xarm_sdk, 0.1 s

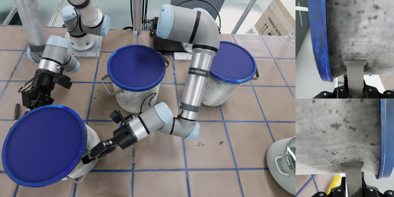R 622 -383 221, 93 -19 -30, 27 -18 95, 23. L 773 -161 218, 49 -86 -16, -15 10 -98, 20. Camera 867 4 795, -49 6 -87, 2 100 6
right.set_servo_cartesian([622.3, -383.0, 221.1, 107.5, -6.7, 76.2])
right.set_gripper_position(224)
left.set_servo_cartesian([773.3, -161.3, 217.5, -99.4, -4.9, -149.7])
left.set_gripper_position(197)

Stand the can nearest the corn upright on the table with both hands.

right.set_servo_cartesian([616.6, -378.9, 215.4, 107.6, -6.8, 76.1])
right.set_gripper_position(4)
left.set_servo_cartesian([769.3, -157.9, 213.6, -99.5, -4.8, -149.6])
left.set_gripper_position(0)
